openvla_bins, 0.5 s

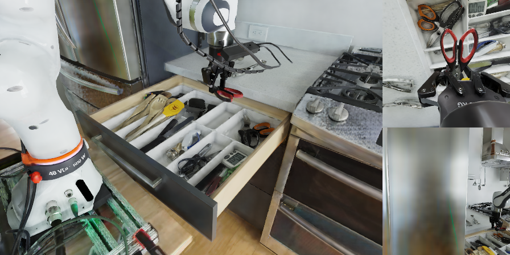R 98 -150 874, 0 80 60, -79 37 -49, 51. Camera 409, -2 -81 -58

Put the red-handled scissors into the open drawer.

122 163 159 128 128 129 33
